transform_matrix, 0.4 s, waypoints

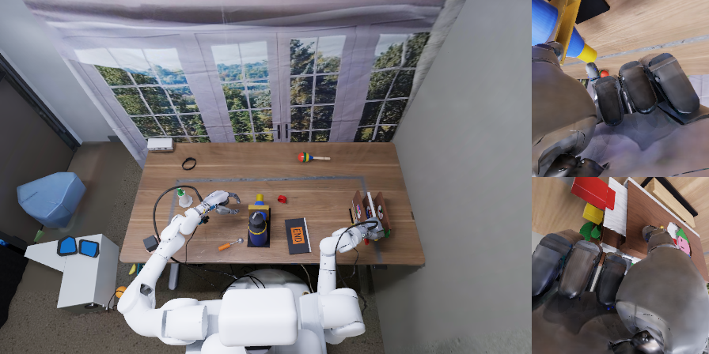R 414 -490 114, 32 -2 -95, 5 100 0, 10, tips -39 -159 223, -38 -176 223, -17 -149 123, 4 -150 118, 19 -160 112. L 530 97 159, -5 -57 -82, 100 -8 0, 34, tips -70 138 224, -69 181 224, -35 144 125, -13 145 122, 3 153 113. Camera -113 -18 1442, 53 -2 -85, -7 -100 -2
right matrix: -0.947 0.049 0.318 0.414 0.046 0.999 -0.019 -0.490 -0.318 -0.004 -0.948 0.114; gripper: 0.010; thumb: -0.039 -0.159 0.223; index: -0.038 -0.176 0.223; middle: -0.017 -0.149 0.123; ring: 0.004 -0.150 0.118; little: 0.019 -0.160 0.112
left matrix: 0.069 0.997 -0.045 0.530 0.817 -0.082 -0.570 0.097 -0.572 0.002 -0.820 0.159; gripper: 0.034; thumb: -0.070 0.138 0.224; index: -0.069 0.181 0.224; middle: -0.035 0.144 0.125; ring: -0.013 0.145 0.122; little: 0.003 0.153 0.113

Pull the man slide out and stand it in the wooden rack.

right matrix: -0.945 0.051 0.322 0.414 0.049 0.999 -0.017 -0.489 -0.323 0.000 -0.947 0.103; gripper: 0.000; thumb: -0.040 -0.158 0.223; index: -0.038 -0.176 0.222
left matrix: 0.082 0.995 -0.049 0.530 0.815 -0.095 -0.571 0.097 -0.573 0.007 -0.819 0.158; gripper: 0.036
